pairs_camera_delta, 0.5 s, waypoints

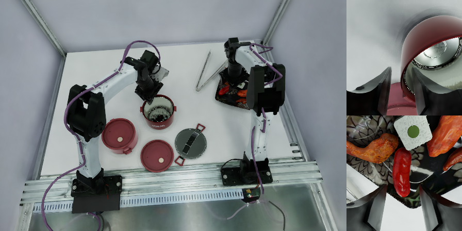R 270 -147 1009, 24 34 91, 50 76 -42, 54. L -114 -73 942, 17 28 94, 79 54 -30, 34. Camera 888, -2 -46 -89

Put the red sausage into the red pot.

R: position x=+2 y=+12 z=+30 rotation rx=+0.2 ry=-0.1 rz=+0.0 grip=+1 | L: position x=-8 y=-19 z=-48 rotation rx=+0.0 ry=-0.3 rz=-0.6 grip=-1
